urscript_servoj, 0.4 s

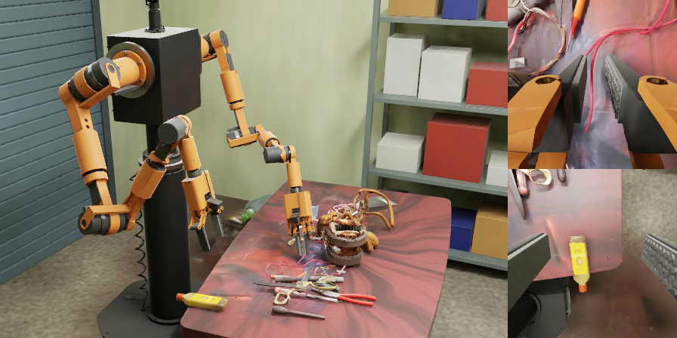R joints 122 -65 -83 -117 29 135 9, 370 -417 226, 25 -2 -97, -6 -100 0, 73. L joints -110 -101 147 -72 -11 63 39, 519 -38 40, 27 -40 -87, -95 4 -31, 17. Camera 938 -1681 939, -32 88 -34, 94 34 0
servoj([2.1235, -1.1428, -1.4423, -2.0506, 0.5040, 2.3519, 0.1611]) # right
rq_move(0) # right
servoj([-1.9266, -1.7548, 2.5595, -1.2615, -0.1906, 1.1027, 0.6748]) # left
rq_move(197) # left

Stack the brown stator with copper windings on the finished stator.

servoj([-1.9268, -1.7666, 2.5581, -1.2206, -0.1840, 1.0696, 0.6797]) # left
rq_move(200) # left
